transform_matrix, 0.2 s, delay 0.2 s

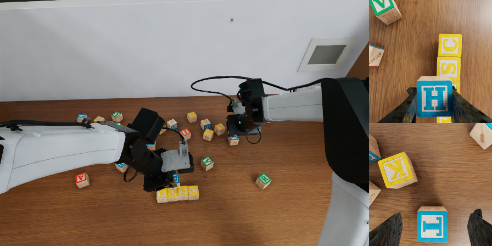R 471 -212 62, 53 3 -84, 5 -100 0, 51. L 279 18 67, 8 -48 -87, -100 -8 -4, 30. Camera -6 4 569, 71 -5 -70, -6 -100 1
right matrix: 0.844 0.048 0.534 0.471 0.039 -0.999 0.028 -0.212 0.535 -0.002 -0.845 0.062; gripper: 0.051
left matrix: 0.052 -0.996 0.077 0.279 -0.874 -0.082 -0.478 0.018 0.482 -0.043 -0.875 0.067; gripper: 0.030

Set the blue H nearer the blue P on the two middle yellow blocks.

right matrix: 0.843 0.046 0.536 0.471 0.037 -0.999 0.028 -0.212 0.537 -0.004 -0.844 0.062; gripper: 0.052
left matrix: 0.029 -0.999 0.040 0.269 -0.863 -0.045 -0.504 0.013 0.505 -0.020 -0.863 0.067; gripper: 0.019
